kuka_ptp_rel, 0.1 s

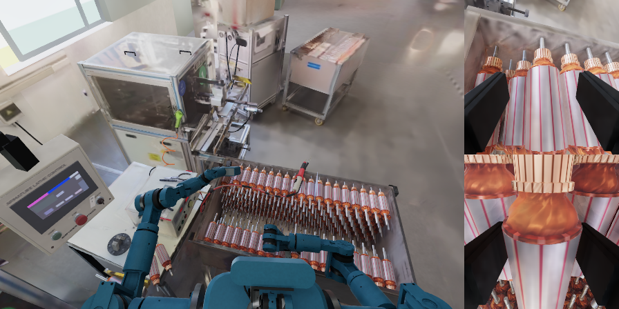R joints 146 -96 3 78 49 -118 93, 393 -207 -8, 5 -48 -87, 19 86 -47, 47. L joints -5 90 66 -45 -24 -7 -144, 817 111 126, 68 -37 -64, -22 -93 30, 53. Camera -116 59 1202, 70 5 -71, 5 -100 -2

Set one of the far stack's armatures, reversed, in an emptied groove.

R: PTP_REL {A1 -0.13, A2 0.13, A3 -0.01, A4 0.27, A5 -0.06, A6 -0.05, A7 0.13}
R: GRIP(1.8)
L: GRIP(52.2)
